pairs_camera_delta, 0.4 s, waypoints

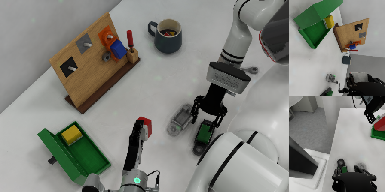R 161 73 1101, -27 82 51, -87 -43 23, 44. L -12 92 997, 17 -64 75, -3 -76 -64, 48. Camera 1079, 0 -50 -87

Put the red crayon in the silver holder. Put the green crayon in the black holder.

R: position x=-19 y=-15 z=-26 rotation rx=-13.6 ry=-0.5 rz=+10.7 grip=+1 | L: position x=+28 y=-17 z=-14 rotation rx=+9.8 ry=+13.8 rz=-6.9 grip=-12
